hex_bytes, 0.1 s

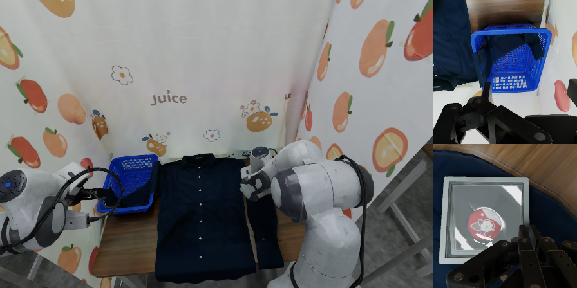R 192 1014 651, 12 99 11, 72 -1 -69, 7. L -459 684 430, -4 88 47, -100 -1 -8, 88. Camera 1069, -2 71 70, 100 3 0

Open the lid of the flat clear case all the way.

8157F27DE7FE7357FEFFD800800800800800800006
